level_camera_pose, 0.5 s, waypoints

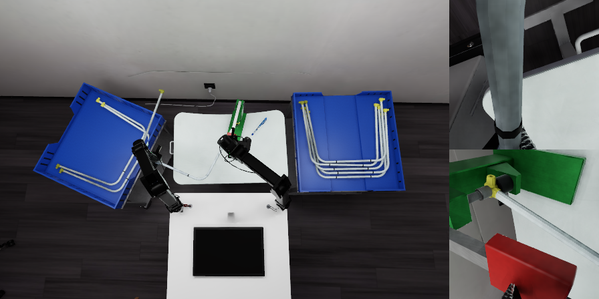R 0 1457 357, -11 81 58, -14 56 -82, 0. L -410 1578 239, 23 97 -10, 40 0 91, 13. Camera 1712, -2 98 20, 100 2 0
R500864339489581558486556418000 L398894310523597490540500591013

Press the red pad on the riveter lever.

R514846337491584554488553416000 L390891301524597492535500594000
